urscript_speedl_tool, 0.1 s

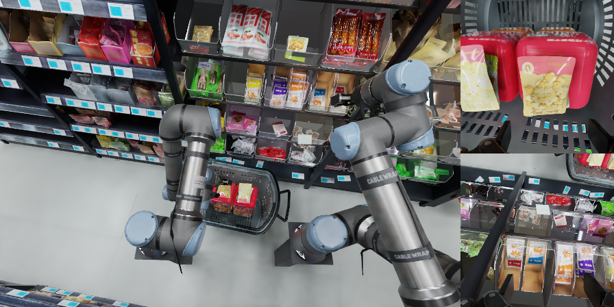R 384 676 540, 3 88 47, -100 2 2, 82. L -66 1369 534, 24 94 25, -96 19 21, 88. Camera 1775, -1 88 47, 100 1 0

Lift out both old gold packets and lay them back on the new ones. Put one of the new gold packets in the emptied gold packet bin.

speedl(in_tool([-0.064, 0.042, -0.008, 0.03, 0.02, 0.00]), a=5) # right
rq_move(17) # right
speedl(in_tool([0.000, 0.000, 0.000, 0.00, 0.00, 0.00]), a=5) # left
rq_move(0) # left
